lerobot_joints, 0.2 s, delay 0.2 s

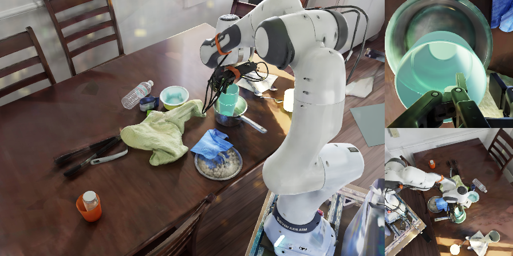R joints -52 22 5 -116 -2 138 -15, 410 -440 156, 0 0 -100, 50 87 0, 32. Camera 63 586 1060, 29 -63 -72, -90 -43 1
{"j1.pos": -51.9, "j2.pos": 22.0, "j3.pos": 5.0, "j4.pos": -115.9, "j5.pos": -1.5, "j6.pos": 138.0, "j7.pos": -15.4, "grip.pos": 36}

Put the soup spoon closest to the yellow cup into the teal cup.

{"j1.pos": -53.5, "j2.pos": 16.5, "j3.pos": 4.9, "j4.pos": -113.7, "j5.pos": -0.2, "j6.pos": 130.3, "j7.pos": -17.9, "grip.pos": 37}
